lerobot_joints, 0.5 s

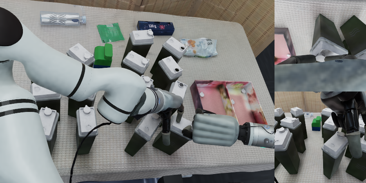R joints 51 -47 -29 -117 -120 69 -56, 244 -175 207, 34 1 -94, -1 100 1, 16, tips -11 99 114, -29 113 142, -31 81 89, -41 86 70, -56 84 59. L joints -83 -73 -39 -120 142 -38 -102, 232 -97 220, -61 -33 -72, 73 -60 -33, 93, tips -11 71 140, -1 152 148, 13 80 96, 28 85 79, 41 88 64. Camera -5 199 853, 47 -28 -83, -14 -96 25
{"right_j1.pos": 51.1, "right_j2.pos": -46.9, "right_j3.pos": -28.9, "right_j4.pos": -117.0, "right_j5.pos": -119.9, "right_j6.pos": 69.3, "right_j7.pos": -55.8, "right_grip.pos": 17, "right_thumb_x.pos": -11.5, "right_thumb_y.pos": 99.5, "right_thumb_z.pos": 114.3, "right_index_x.pos": -28.9, "right_index_y.pos": 113.3, "right_index_z.pos": 142.4, "right_middle_x.pos": -30.6, "right_middle_y.pos": 80.9, "right_middle_z.pos": 89.5, "right_ring_x.pos": -40.8, "right_ring_y.pos": 86.3, "right_ring_z.pos": 69.9, "right_little_x.pos": -55.8, "right_little_y.pos": 84.1, "right_little_z.pos": 58.9, "left_j1.pos": -82.7, "left_j2.pos": -72.6, "left_j3.pos": -38.6, "left_j4.pos": -119.6, "left_j5.pos": 141.9, "left_j6.pos": -38.0, "left_j7.pos": -102.4, "left_grip.pos": 99, "left_thumb_x.pos": -11.2, "left_thumb_y.pos": 71.4, "left_thumb_z.pos": 140.0, "left_index_x.pos": -1.5, "left_index_y.pos": 151.9, "left_index_z.pos": 148.4, "left_middle_x.pos": 13.5, "left_middle_y.pos": 79.8, "left_middle_z.pos": 96.2, "left_ring_x.pos": 27.6, "left_ring_y.pos": 85.3, "left_ring_z.pos": 78.9, "left_little_x.pos": 41.4, "left_little_y.pos": 87.5, "left_little_z.pos": 63.5}

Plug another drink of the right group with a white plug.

{"right_j1.pos": 51.4, "right_j2.pos": -46.2, "right_j3.pos": -28.8, "right_j4.pos": -117.7, "right_j5.pos": -119.9, "right_j6.pos": 68.4, "right_j7.pos": -55.8, "right_grip.pos": 39, "right_thumb_x.pos": -12.9, "right_thumb_y.pos": 96.8, "right_thumb_z.pos": 119.2, "right_index_x.pos": -29.2, "right_index_y.pos": 119.8, "right_index_z.pos": 144.9, "right_middle_x.pos": -30.6, "right_middle_y.pos": 80.9, "right_middle_z.pos": 89.5, "right_ring_x.pos": -40.8, "right_ring_y.pos": 86.3, "right_ring_z.pos": 69.9, "right_little_x.pos": -55.7, "right_little_y.pos": 84.1, "right_little_z.pos": 58.8, "left_j1.pos": -82.8, "left_j2.pos": -72.5, "left_j3.pos": -38.2, "left_j4.pos": -119.6, "left_j5.pos": 141.4, "left_j6.pos": -38.2, "left_j7.pos": -102.4, "left_grip.pos": 100, "left_thumb_x.pos": -11.2, "left_thumb_y.pos": 71.4, "left_thumb_z.pos": 140.0, "left_index_x.pos": -1.6, "left_index_y.pos": 152.5, "left_index_z.pos": 148.3, "left_middle_x.pos": 13.5, "left_middle_y.pos": 79.8, "left_middle_z.pos": 96.2, "left_ring_x.pos": 27.6, "left_ring_y.pos": 85.3, "left_ring_z.pos": 78.9, "left_little_x.pos": 41.4, "left_little_y.pos": 87.5, "left_little_z.pos": 63.5}
